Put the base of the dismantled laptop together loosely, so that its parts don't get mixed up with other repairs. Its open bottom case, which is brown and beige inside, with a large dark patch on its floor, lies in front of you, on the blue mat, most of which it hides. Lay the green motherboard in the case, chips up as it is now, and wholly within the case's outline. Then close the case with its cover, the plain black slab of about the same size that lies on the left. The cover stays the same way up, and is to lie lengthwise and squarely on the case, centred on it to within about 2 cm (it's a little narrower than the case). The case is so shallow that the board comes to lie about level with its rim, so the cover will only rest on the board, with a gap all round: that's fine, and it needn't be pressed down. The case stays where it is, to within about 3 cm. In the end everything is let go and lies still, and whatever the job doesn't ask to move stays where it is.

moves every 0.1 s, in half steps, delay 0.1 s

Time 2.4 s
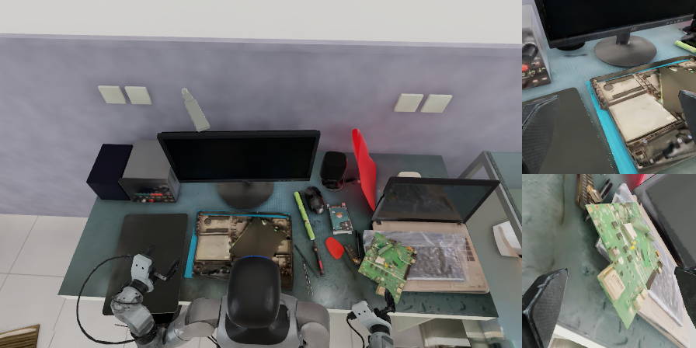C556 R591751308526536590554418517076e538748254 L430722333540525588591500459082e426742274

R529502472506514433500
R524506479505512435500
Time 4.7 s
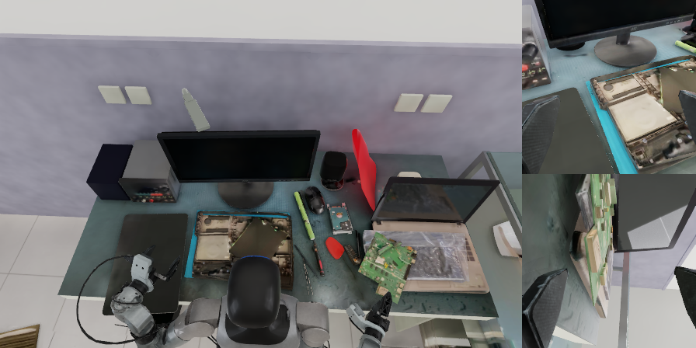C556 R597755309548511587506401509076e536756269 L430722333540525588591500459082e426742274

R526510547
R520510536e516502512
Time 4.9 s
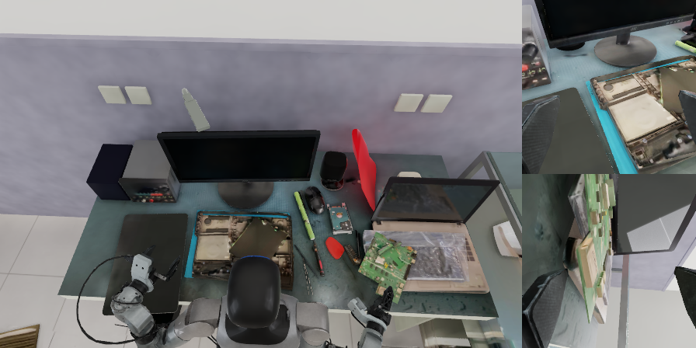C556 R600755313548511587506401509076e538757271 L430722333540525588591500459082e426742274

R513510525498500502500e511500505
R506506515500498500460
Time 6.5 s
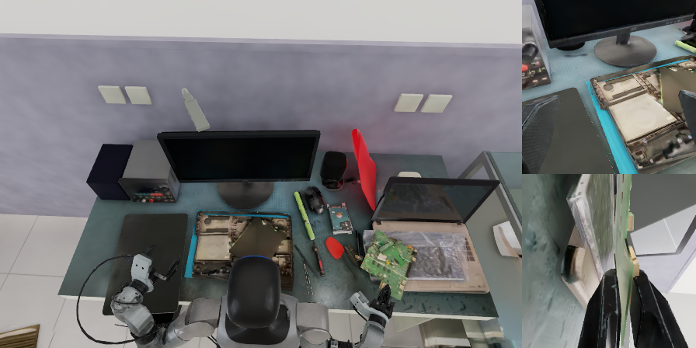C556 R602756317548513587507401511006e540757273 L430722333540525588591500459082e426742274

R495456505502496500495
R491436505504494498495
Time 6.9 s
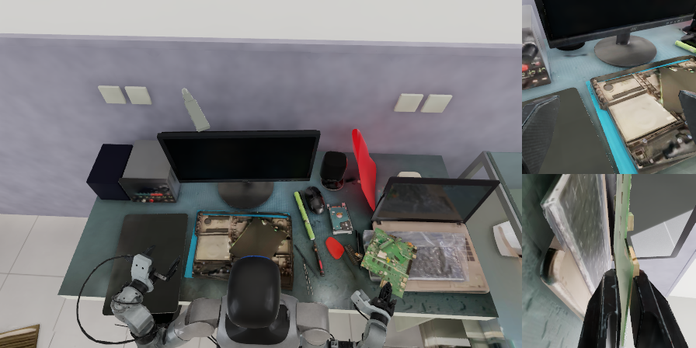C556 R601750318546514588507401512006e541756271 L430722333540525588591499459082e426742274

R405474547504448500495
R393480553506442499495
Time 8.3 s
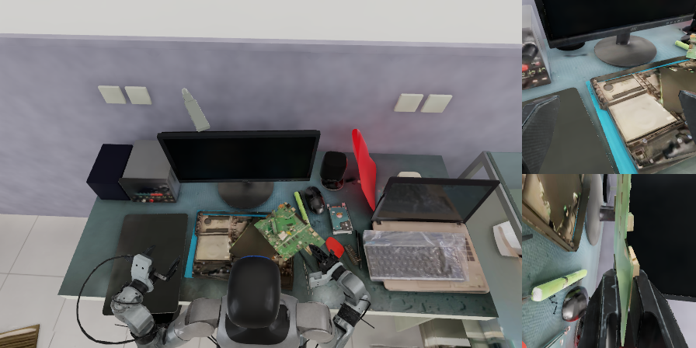C556 R534744348429514569488401509006e554753282 L430722333540525588591499459082e426742274

R392512537492442497495
R392514537492442497495
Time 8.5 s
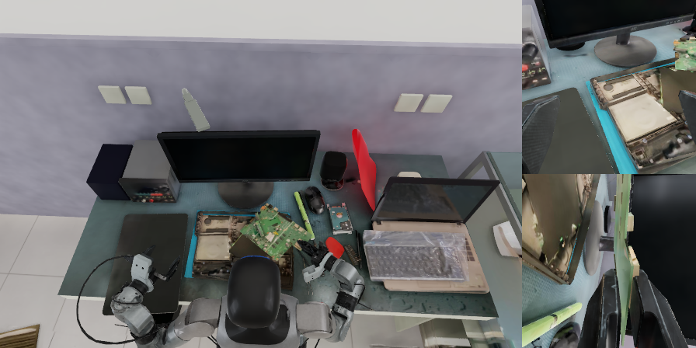C556 R525744351418516555486401507006e556752290 L430722333540525588591499459082e426742274

R395518534491444495495
R399520532491446495495
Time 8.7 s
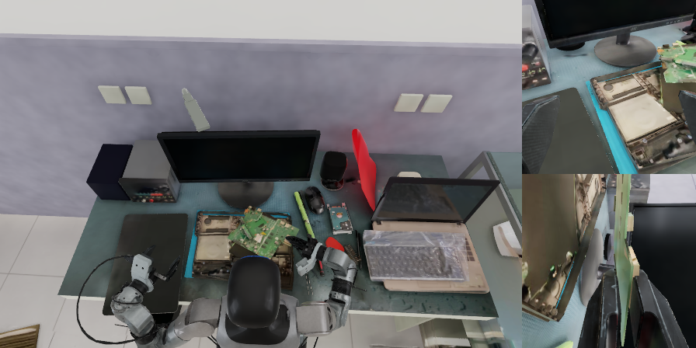C556 R515745354410518539483402506006e555750300 L430722333540525588591499459082e426742274

R422526525491458493495
R442528517493468495495
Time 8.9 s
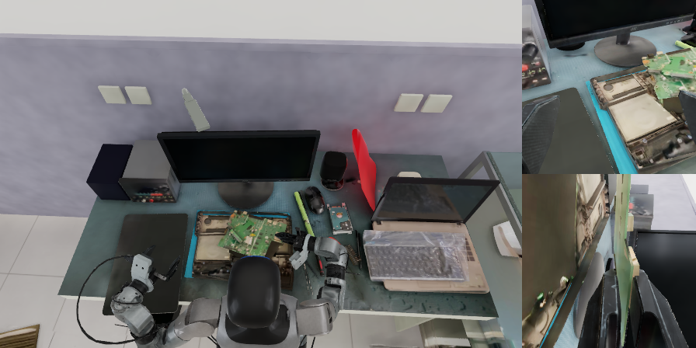C556 R508747357406522525479402506006e553747308 L430722333540525588591499459082e426742274

R463530510495478495495
R473526509498484496495
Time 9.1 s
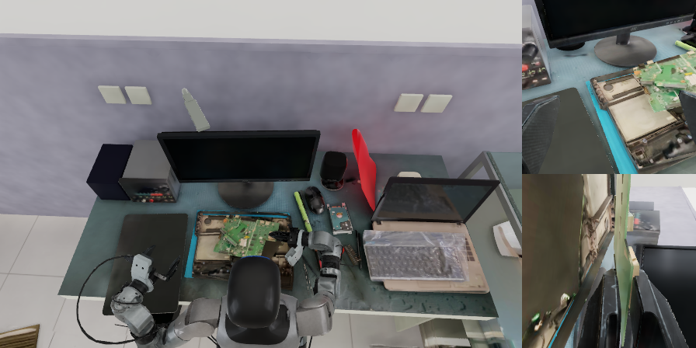C556 R505750357405524519476403507006e552745312 L430722333540525588591499459082e426742274

R485518508500490498495
R487514508502494498495
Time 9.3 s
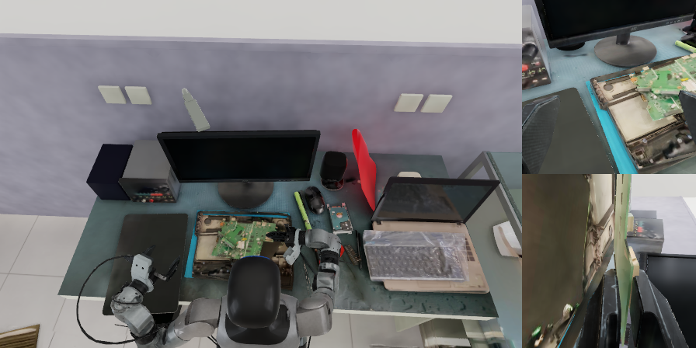C556 R503752358405525515475403507006e551743315 L430722333540525588591499459082e426742274

R487504506
R493500505
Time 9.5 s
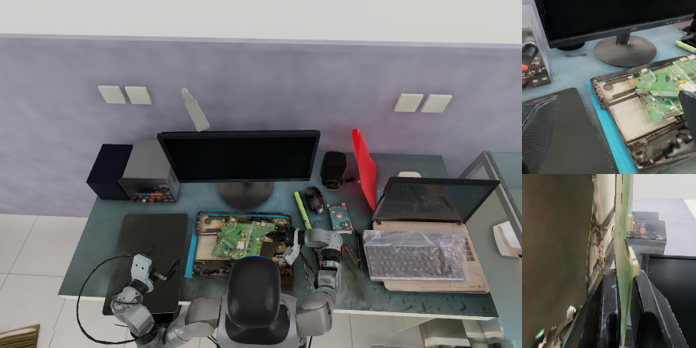C556 R503753358404525514475403506006e552742316 L430722333540525588591499459082e426742274

R494498503
R494496503
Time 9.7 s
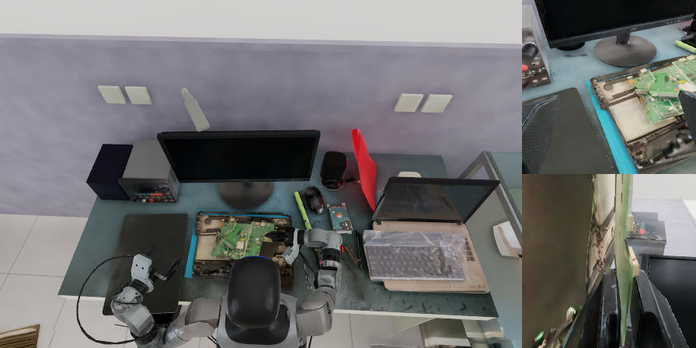C556 R502753358404525514476403506006e552742316 L430722333540525588591499459082e426742274

R495496505
R496496504
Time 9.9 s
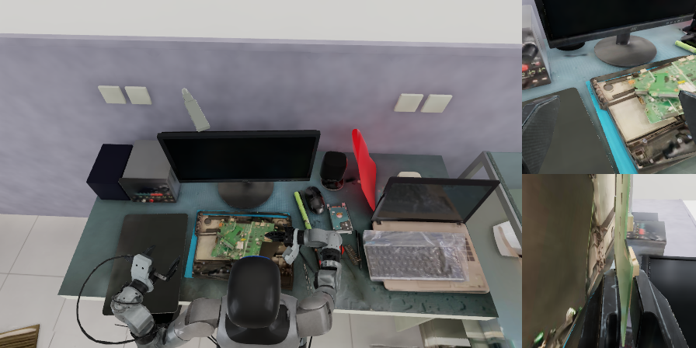C556 R502753358404525514476403506006e552742316 L430722333540525588591499459082e426742274

R496498504
R498498502
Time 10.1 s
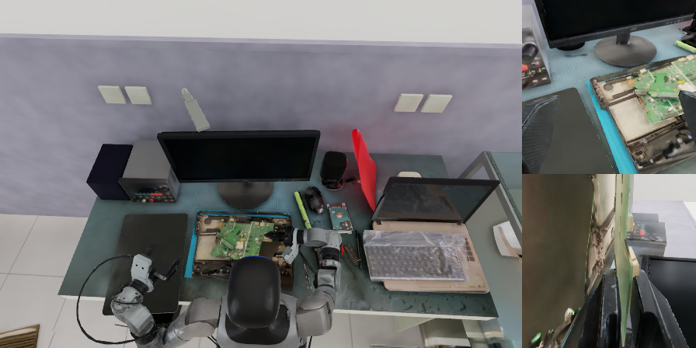C556 R502753358404525513475403505006e552741317 L430722333540525588591499459082e426742274

hold
hold
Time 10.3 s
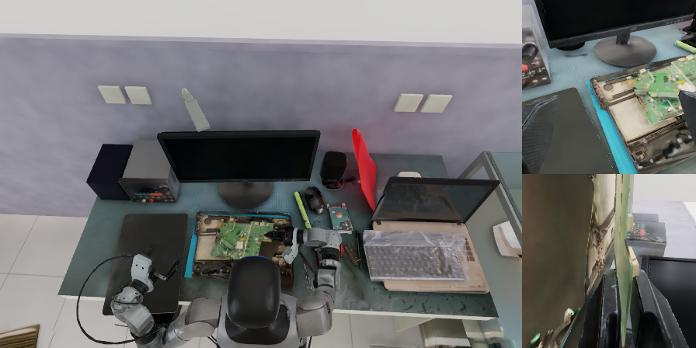C556 R502753358404525513475403505006e552741317 L430722333540525588591499459082e426742274

R500498502500500500523
R500498500500500500523
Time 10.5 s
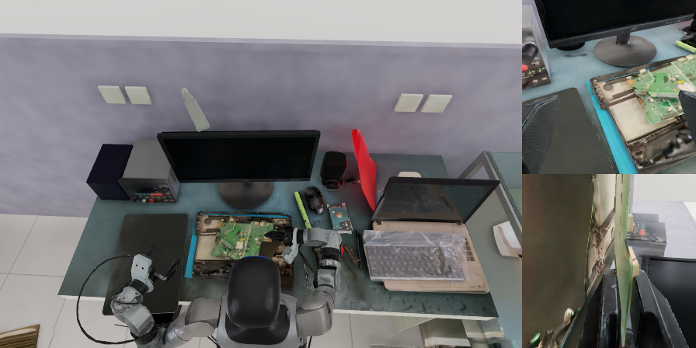C556 R502753358404526513474403505010e552741317 L430722333540525588591499459082e426742274

R500498500500500500517
R498496500
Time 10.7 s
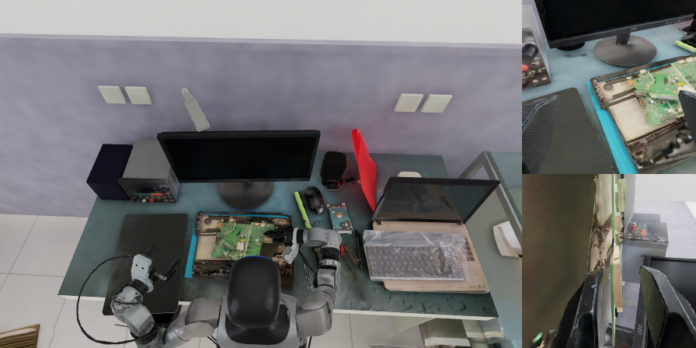C556 R502753358404526513474403505027e552741317 L430722333540525588591499459082e426742274

hold
hold
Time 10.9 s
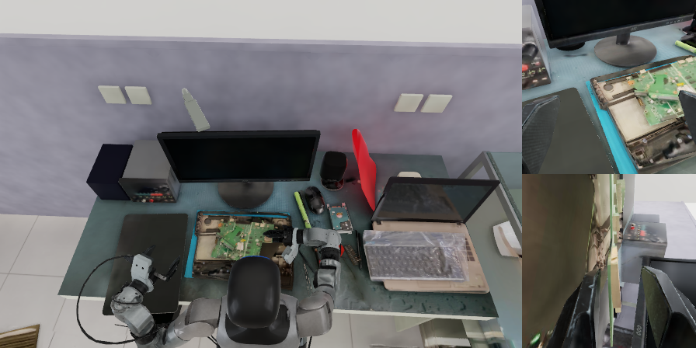C556 R502753358404526513474403505028e552741317 L430722333540525588591499459082e426742274

hold
R500504500499500494505
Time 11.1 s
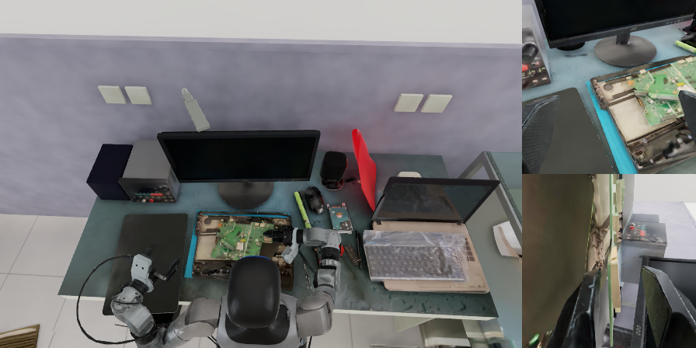C556 R502753358404526513475403505028e552741317 L430722333540525588591499459082e426742274

R498508500499500488505
R496514500495500478513
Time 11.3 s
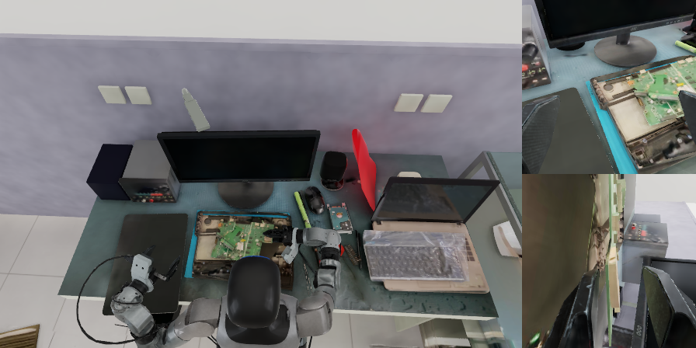C556 R502754358405529513471404505032e552741317 L430722333540525588591499459082e426742274

R492518501495500470510
R496518500495500470513e522482501
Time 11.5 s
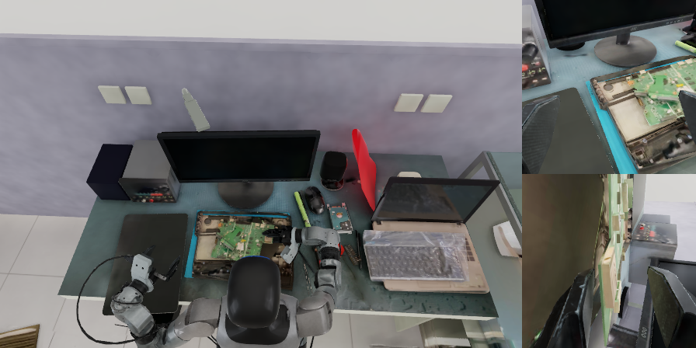C556 R502755359408538513463407507041e553740317 L430722333540525588591499459082e426742274

R502514498497500474508e522480501
R522510495498500482505
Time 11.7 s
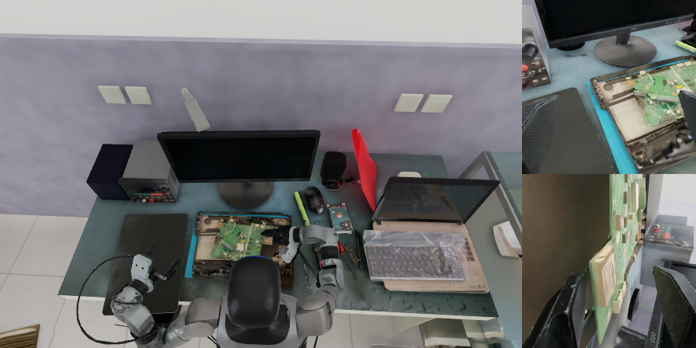C556 R502757359412546513454411508049e555739317 L430722333540525588591499459082e426742274

R535502492497498494500
R552492494
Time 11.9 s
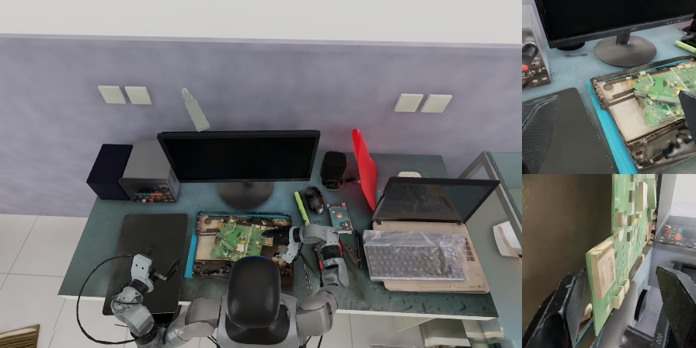C556 R505758358414549512452413508050e558737316 L430722333540525588591499459082e426742274

R554482494
R540466497
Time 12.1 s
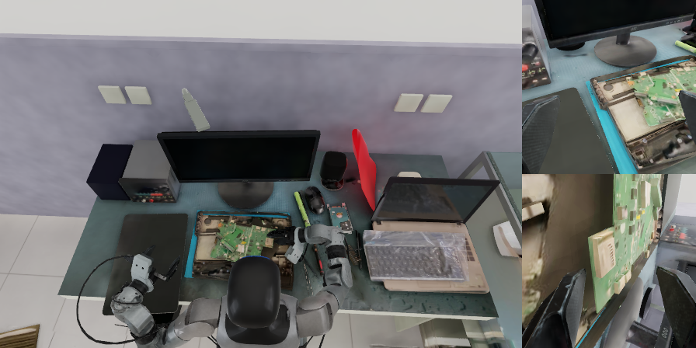C556 R509757358414549511451413509050e559736316 L430722333540525588591499459082e426742274

R530464497
R514476496
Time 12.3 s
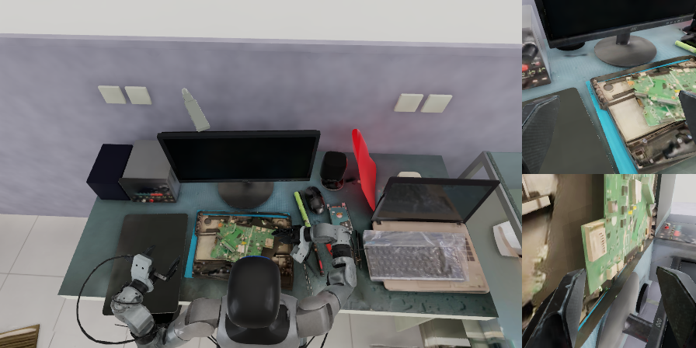C556 R513753357413549511452413508050e562733316 L430722333540525588591499459082e426742274

R506490497
hold
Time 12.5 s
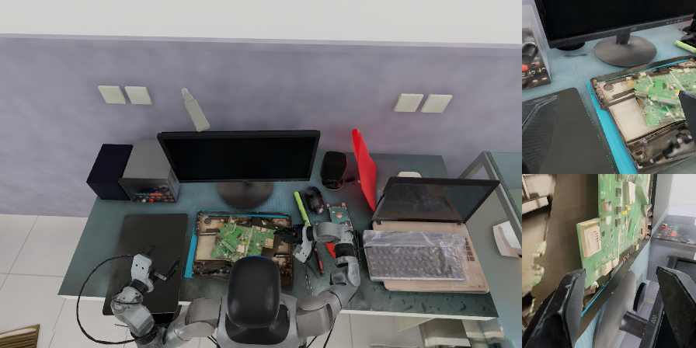C556 R513751357413548511453412508050e563732316 L430722333540525588591499459082e426742274

R504502504
R504502504
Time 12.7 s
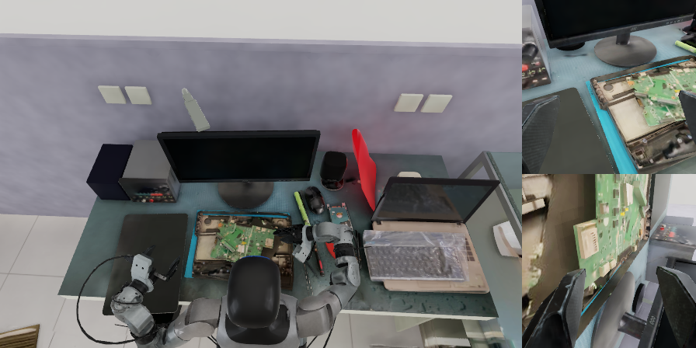C556 R513751357413548511453412508050e563732316 L430722333540525588591499459082e426742274

R504502504
R502500502
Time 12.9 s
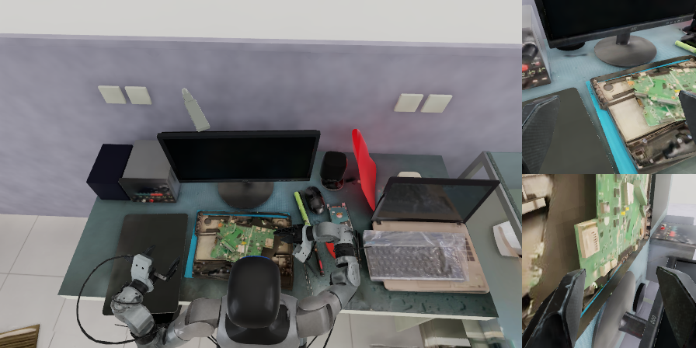C556 R513752357413548511453412508050e563732316 L430722333540525588591499459082e426742274

R502500502
hold
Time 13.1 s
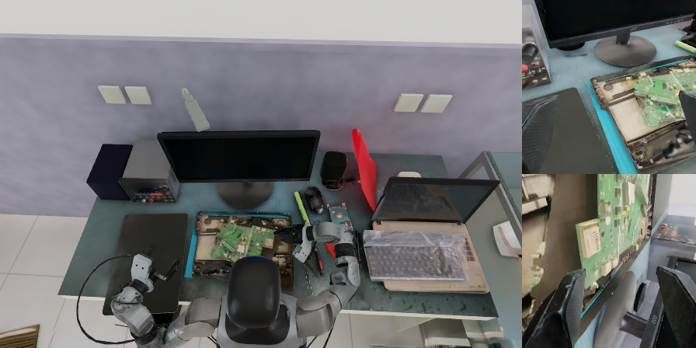C556 R513752357413548511452413508050e563732316 L430722333540525588591499459082e426742274

hold
R512498497500508504500 L498504496499496506500
R523496493501514506500 L497508492497492512500
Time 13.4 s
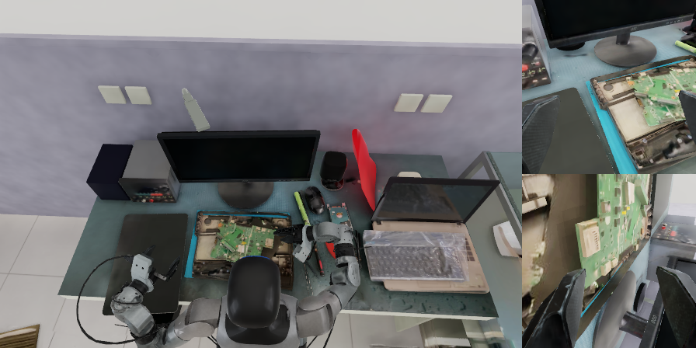C556 R513752357413548511452413509050e564732315 L430722333539525588591500459082e426742274

R546486483502528514500 L494516483496480531491
R562474479503540522500 L487522475495472545491
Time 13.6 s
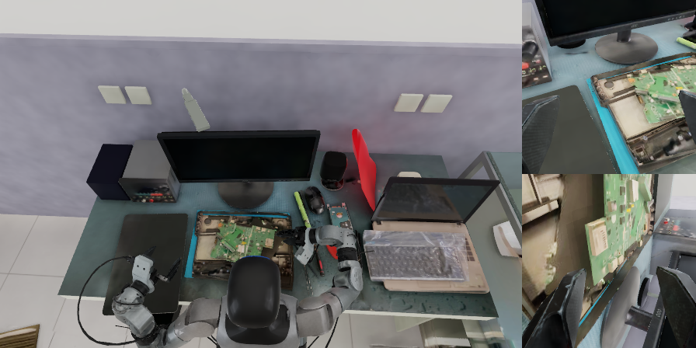C556 R516753356413547516454412512050e566733311 L430723332537527589592503461081e426742273

R577466473505550526500 L482528470494464555488e539494419
R580458477509552529500 L480528468495462559492e585420327
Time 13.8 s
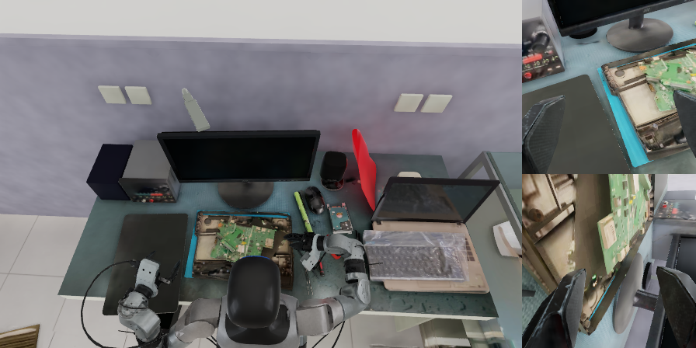C556 R523753352414543527461410520050e570735302 L429725330524534591594514470073e429742267

R586456476509554527500 L490524467495466559488
R588456478509554527500 L501504478504474556492
